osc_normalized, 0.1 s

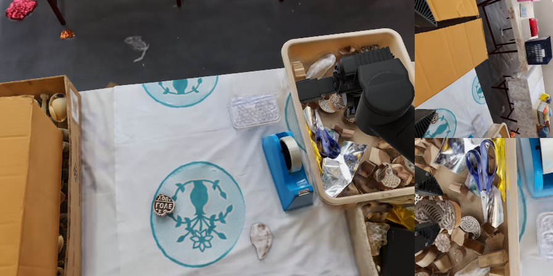R 574 -374 149, 13 -27 -96, 99 5 12, 40. L 269 430 451, 75 -33 -57, -40 -92 0, 108. Camera 207 10 949, 35 -3 -94, -7 -100 0

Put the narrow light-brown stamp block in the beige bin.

[0.010, -0.015, -0.011, 0.010, 0.004, -0.009, 0.51, 0.000, 0.000, 0.000, 0.000, 0.000, 0.000, -1.00]
